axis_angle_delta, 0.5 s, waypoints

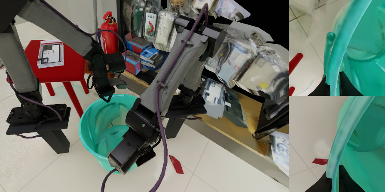R -213 -53 325, 8 3 -100, 93 36 9, 6. L 57 45 322, -7 -8 -99, -93 -35 10, 8. Camera -401 2 859, 64 -19 -75, -18 -98 9

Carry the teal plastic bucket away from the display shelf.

right position: -7.0 -1.6 1.2; rotation: -0.26 -0.67 0.70 3.3; gripper: 0.0
left position: -7.5 1.0 1.6; rotation: -0.27 -0.11 0.96 9.3; gripper: 0.0
